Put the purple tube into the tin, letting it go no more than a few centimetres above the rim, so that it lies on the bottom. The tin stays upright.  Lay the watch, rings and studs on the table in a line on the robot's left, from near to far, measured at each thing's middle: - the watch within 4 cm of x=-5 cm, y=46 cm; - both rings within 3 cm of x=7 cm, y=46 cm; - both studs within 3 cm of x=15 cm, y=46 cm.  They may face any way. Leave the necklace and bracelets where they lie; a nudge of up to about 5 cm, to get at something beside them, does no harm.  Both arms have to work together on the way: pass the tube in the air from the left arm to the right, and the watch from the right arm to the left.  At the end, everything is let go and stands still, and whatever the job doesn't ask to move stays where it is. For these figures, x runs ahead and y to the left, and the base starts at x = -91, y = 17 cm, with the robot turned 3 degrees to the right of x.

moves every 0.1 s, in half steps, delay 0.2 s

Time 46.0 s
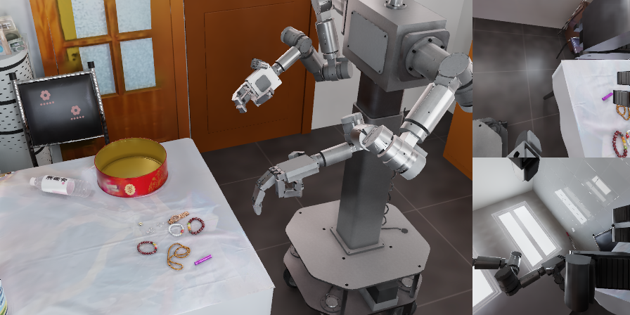C534 R516720684503454411534417544124e590750771 L536771588509599495427503432128e596699556 E500543

B520499501
B520499501
B520499501
B520499502
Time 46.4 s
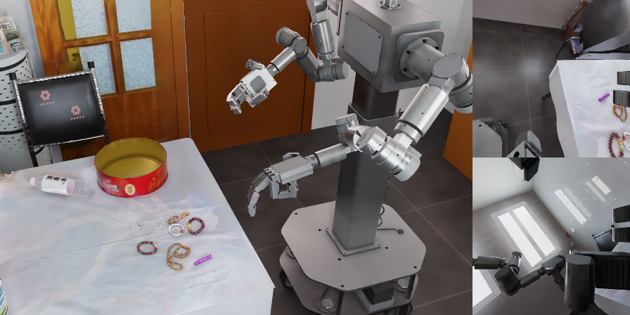C534 R512720683503454411534417544124e585750770 L532771586509599495427503432128e593699554 E500543

B519499502
B519499502
B519498502
B520498501
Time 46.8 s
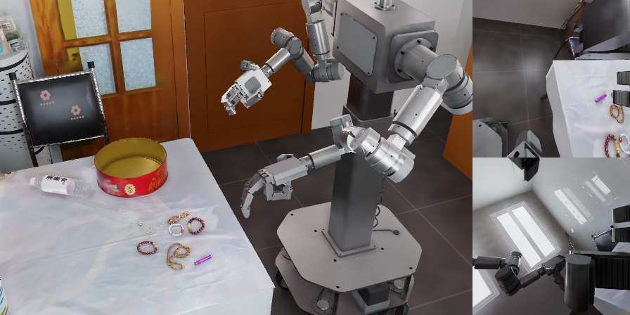C534 R507720681504454411533417545124e580750768 L527771584509599495427503431128e588699553 E500543

B520498501
B520499501
B520499501
B520499501
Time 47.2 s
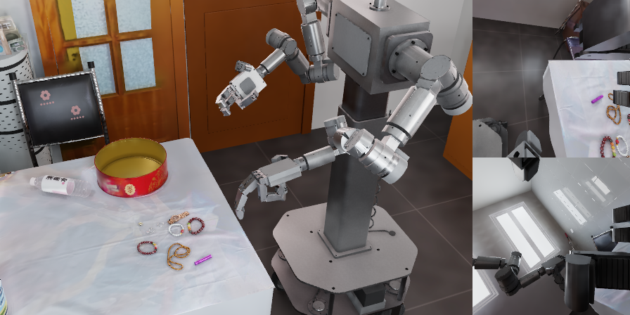C534 R503720679504454411533417545124e576750767 L523771583509599495427503431128e584699551 E500543

B520499502
B520499502
B519499501
B519499501
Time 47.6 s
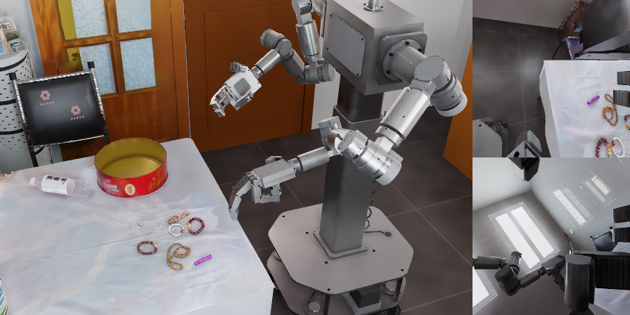C534 R498720678504454411533417545124e571750766 L518771581509599495427503431128e579699550 E500543

B519499501
B519499501
B520499502
B520499502
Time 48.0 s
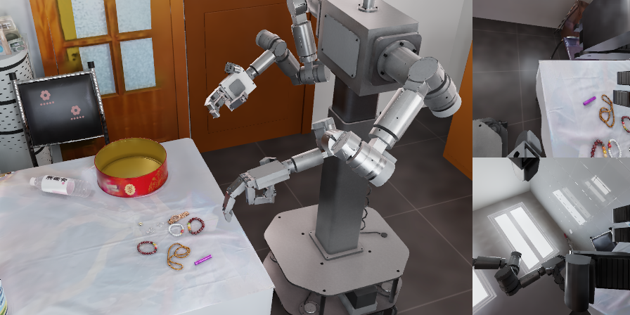C534 R493720676504454411533417545124e566750764 L514771580509599495428503431128e575699548 E500543

B520499502
B520499501
B520499501
B520499501
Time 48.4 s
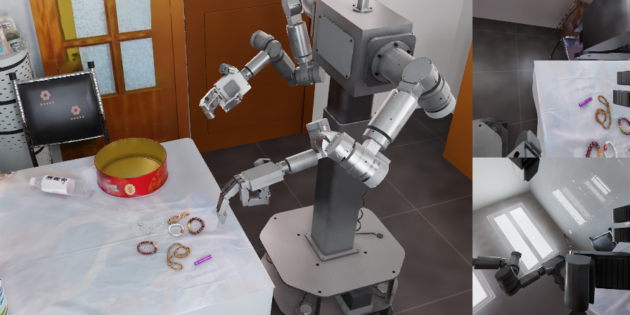C534 R488720674504454411533417545124e561750762 L509771578509599495428503431128e570699547 E500543

B520499501
B519499501
B519499502
B519499502
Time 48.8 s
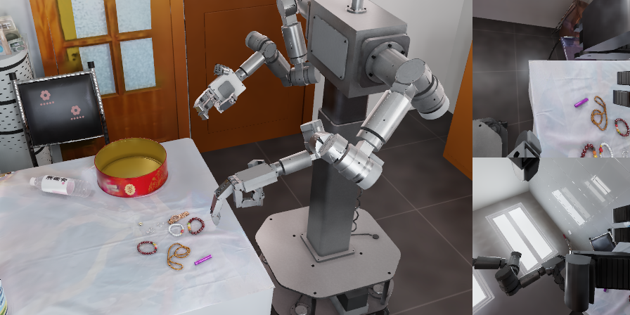C534 R483720672505454411533417545124e555750761 L504771576509599495428503431128e565699545 E500543

B519499502
B520499501
B520499501
B520499501
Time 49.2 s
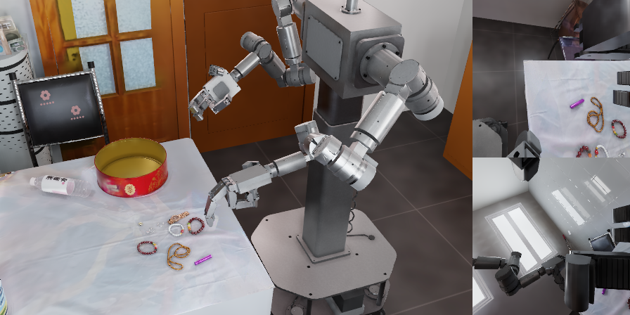C534 R479720671505454411533417545124e551750759 L500771575509599495428503431128e561699544 E500543

B520499501
B520500501
B520500502
B520500502
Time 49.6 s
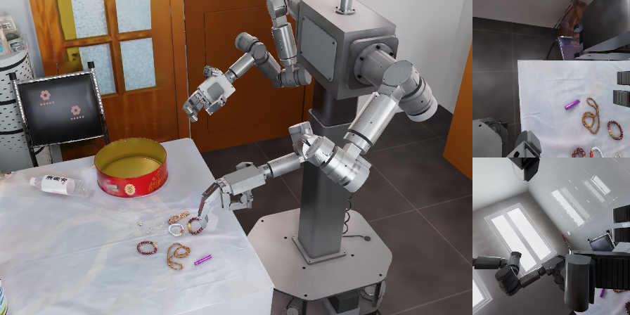C534 R474720669505454411533417545124e546750758 L495771573509599495428503430128e556699542 E500543

B519500501
B519500501
B519500501
B520500502
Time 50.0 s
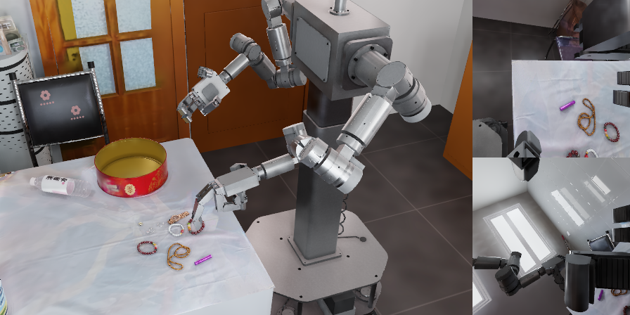C534 R470720668505454411533417545124e541750756 L491771571509599495428503430128e552699541 E500543

B520500502
B520500502
B520500501
B520500501
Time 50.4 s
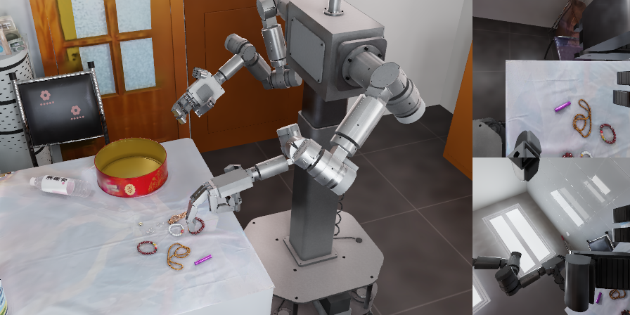C534 R464720666505454411533417545124e536750755 L486771569509599495429503430128e547699539 E500543

B520500501
B520500501
B519501502
B514501501
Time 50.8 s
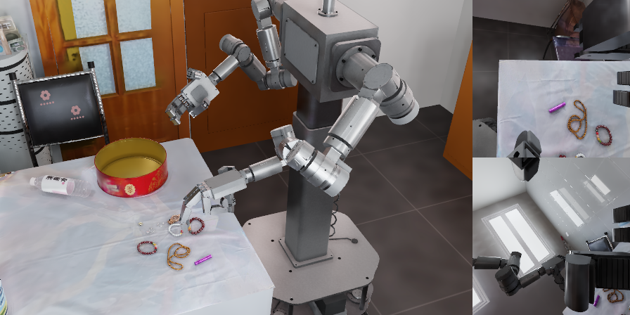C534 R460720664505454411533417545124e532750753 L482771568509599495429503430128e544699538 E500543

B509501501
B505501501
hold
hold
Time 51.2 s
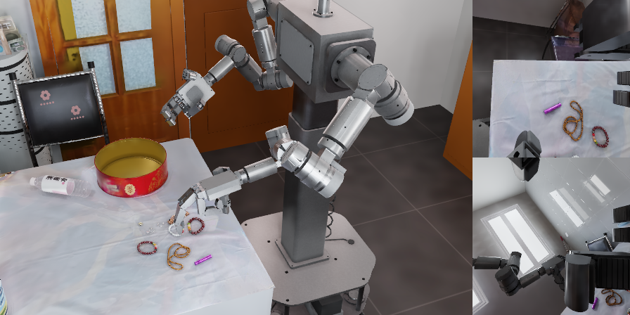C534 R457720663506454411533417545124e528750752 L479771567509599495429503430128e541699537 E500543

hold
R500514500e501514498 L500514500e499516502
R500530500e501528498 L500528500e499530502
R500538500e501536498 L500538500e499538502
R500536500e499534497 L500538500e499538502
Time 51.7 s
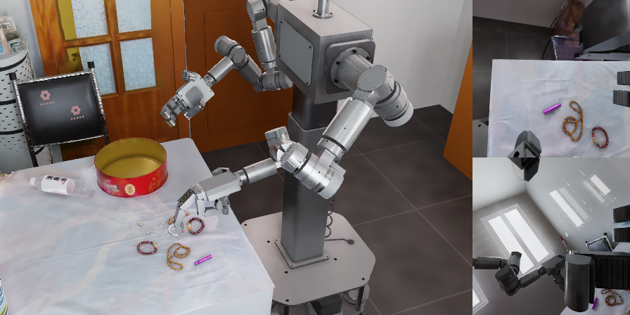C534 R457722663506454412533417545124e528752752 L479774567509599495429503430128e541701536 E500543

R500536500e498534499 L500536500e499536502
R500536500e498534499 L500536500e500536500
R500536500e499534497 L500536500e500538500
R500536500e499534497 L500536500e500536500
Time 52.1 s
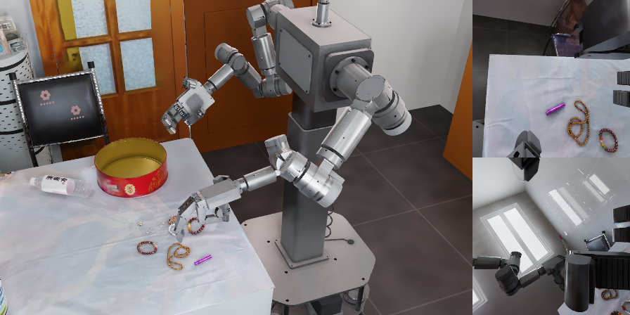C534 R457731663506454411533417545124e528760752 L479782567509599495429503430128e541709536 E500543

R500536500e498534499 L500536500e499536502
R500536500e498534499 L500536500e499536502
R500536500e499534497 L500536500e500536500
R500536500e501534498 L500536500e500538500
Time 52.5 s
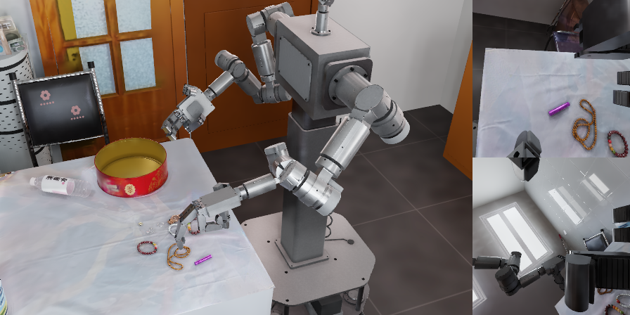C534 R457738663506454411533417545124e528767752 L479789567509599495429503430128e541716536 E500543

R500536500e500534500 L500534500e500536500
R500536500e498534499 L499536502e499536502
R500524500e498522499 L499524502e499526502
R500512500e499510497 L500512500e500514500
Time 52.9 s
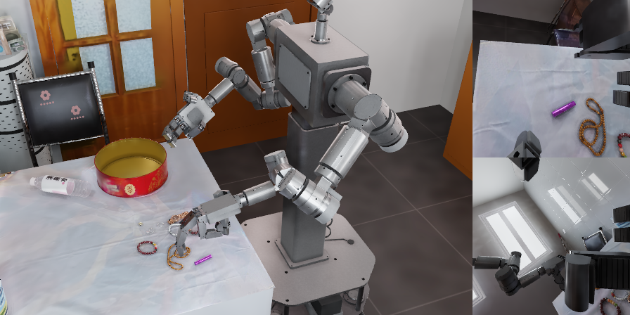C534 R457744663506454411533417545124e528773752 L479795567509599495429503430128e541722536 E500543

R498506499e499506497 L500506500e500506500
R500506500e497508497 L500506500e499506502
R500506500e498508495 L500506500e498506499
R500506500e496510494 L500506500e498508499
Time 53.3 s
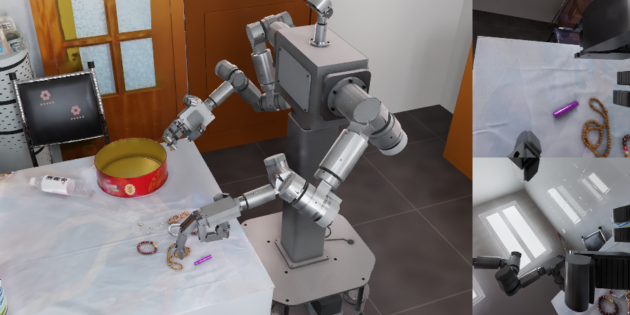C534 R457745663506454412533417545124e528775752 L479797566509599494429503430128e541724537 E500543

R500506500e494512492 L500506500e498508499
R500508500e497510497 L500508500e500508500
R500506500e499506497 L500506500e499506502
R500506500e498508495 L500506500e500506500
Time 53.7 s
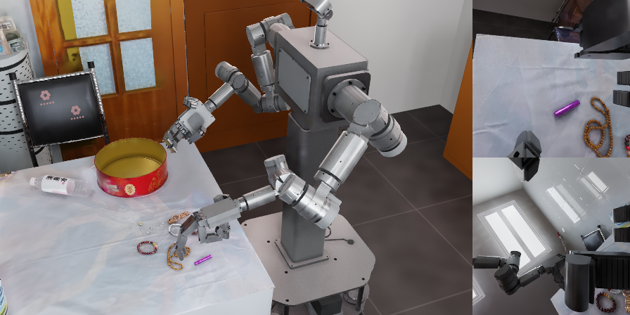C534 R457747663506454411532417545124e528776752 L479797567509599495429503430128e541725536 E500543

R500504500e496510494 L500506500e498508499
R500504500e496510494 L502506501e498508499
R500508500e499508497 L500506500e500508500
R500506500e500506500 L500506500e499506502
